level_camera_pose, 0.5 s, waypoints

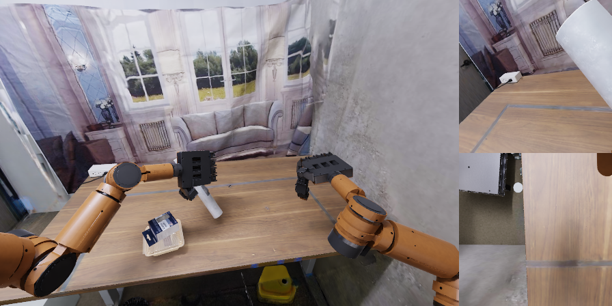R 313 501 628, -1 100 0, -57 0 -82, 106, tips -94 -61 159, -145 -172 148, -121 -193 144, -37 -90 42, -19 -109 35. L -150 490 689, -53 60 60, 56 -28 78, 27, tips -100 72 151, -107 126 143, -73 130 138, -37 90 42, -18 109 35. Base. Camera 695, 0 47 88, 100 -1 0
R578625407499600500443500418106t500500500i500500500m500500500r500500500l500500500 L463622422447560560556472578027t500500500i500500500m500500500r500500500l500500500 B500500500

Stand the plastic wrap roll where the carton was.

R578625407499600500443500418105t500499500m499499500 L493616427456519588586480547022
